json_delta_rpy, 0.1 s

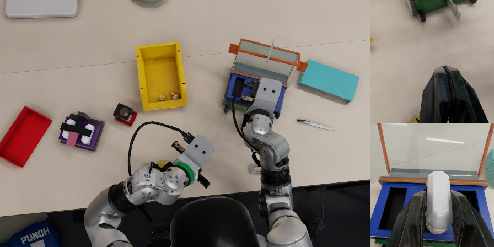R 372 -216 97, 80 -35 -49, -41 -91 -1, 22. L 241 -45 91, 47 -60 -65, -78 -62 0, 0. Camera 92 33 930, 26 -5 -96, -18 -98 0

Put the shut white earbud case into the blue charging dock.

{"right": {"position": {"x": 0.6, "y": 0.1, "z": -1.2}, "rotation": {"roll": 0.0, "pitch": 0.0, "yaw": -0.8}, "grip": 0.00}}
